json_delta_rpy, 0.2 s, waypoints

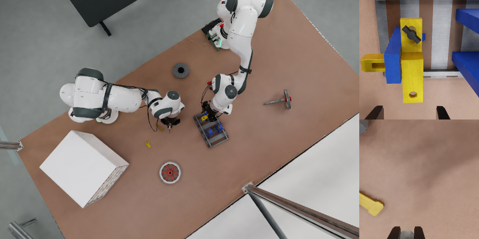R 327 -207 78, 22 -28 -94, 59 80 -10, 15. L 415 17 169, 0 -30 -95, 99 -13 4, 52. Camera 547 -258 1466, -16 9 -98, 56 83 -1

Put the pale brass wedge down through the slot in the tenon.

{"right": {"position": {"x": 11.7, "y": 20.8, "z": -31.1}, "rotation": {"roll": -5.5, "pitch": 1.5, "yaw": 16.1}, "grip": 0.01}, "left": {"position": {"x": -0.1, "y": 0.2, "z": -0.1}, "rotation": {"roll": 0.3, "pitch": 0.4, "yaw": 0.2}}}
